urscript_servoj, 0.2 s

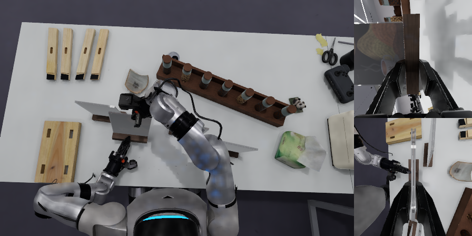R joints -122 -14 101 51 85 50 68, 289 98 231, -13 52 -84, 97 -9 -21, 6. L joints -38 76 -115 -36 15 47 57, 237 142 67, 89 -40 -21, -16 15 -98, 23. Camera 155 2 849, 20 -5 -98, -2 -100 5
servoj([-2.1243, -0.2367, 1.7675, 0.8821, 1.4793, 0.8778, 1.1927]) # right
rq_move(237) # right
servoj([-0.6614, 1.3235, -2.0001, -0.6289, 0.2609, 0.8119, 0.9928]) # left
rq_move(185) # left

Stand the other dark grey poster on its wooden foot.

servoj([-2.1243, -0.2431, 1.7638, 0.8712, 1.4826, 0.8787, 1.1832]) # right
rq_move(255) # right
rq_move(255) # left
